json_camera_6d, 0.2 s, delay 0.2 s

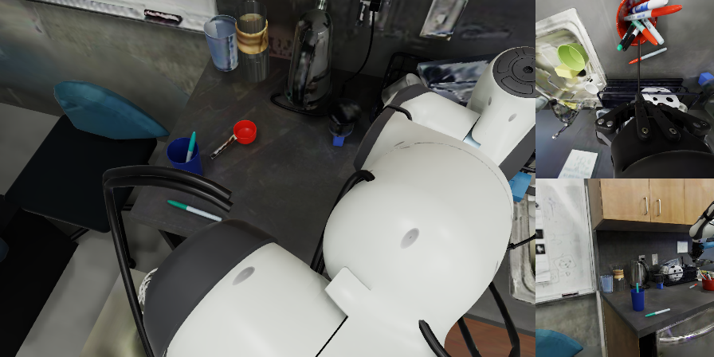R 400 -50 744, 31 21 93, -86 -37 37, 4. Camera 836, -2 -50 -86
{"arm": {"position": [0.400, -0.050, 0.744], "rotation": [-0.415, 0.907, -0.064, -0.855, -0.366, 0.368], "gripper": 0.004}}

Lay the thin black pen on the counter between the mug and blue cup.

{"arm": {"position": [0.396, -0.052, 0.742], "rotation": [-0.435, 0.897, -0.082, -0.850, -0.379, 0.366], "gripper": 0.000}}
